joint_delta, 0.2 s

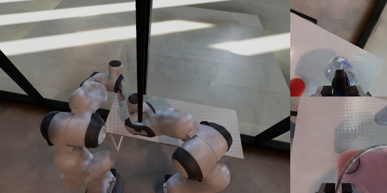R joints 31 -3 11 -142 -9 148 1, 379 71 137, 17 3 -99, 99 3 17, 7. L joints 34 -1 -40 -128 0 128 -73, 521 201 191, 2 1 -100, 93 37 2, 17. Camera -121 -13 1094, 57 3 -82, 9 -100 3

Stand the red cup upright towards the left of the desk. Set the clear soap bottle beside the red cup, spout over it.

R523530531540470470580495 L499577499581548468543496
